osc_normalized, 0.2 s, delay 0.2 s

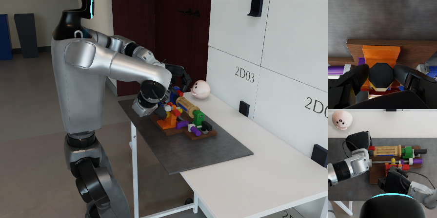R 264 -3 61, 60 4 -80, -8 100 0, 33, tips -16 64 128, -16 105 125, -50 44 59. L 375 91 99, 16 -26 -95, 99 5 15, 16, tips 7 72 122, 9 94 127, 46 41 54. Camera -90 -920 514, 34 85 -40, 93 -37 1

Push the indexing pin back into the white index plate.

[0.000, 0.000, 0.000, 0.000, 0.000, 0.000, 1.00, 0.000, 0.000, 0.000, 0.000, 0.000, 0.000, 0.000, 0.000, 0.000, -0.005, 0.003, 0.001, -0.044, 0.006, -0.049, 1.00, 0.000, 0.000, 0.000, 0.000, 0.000, 0.000, 0.000, 0.000, 0.000]
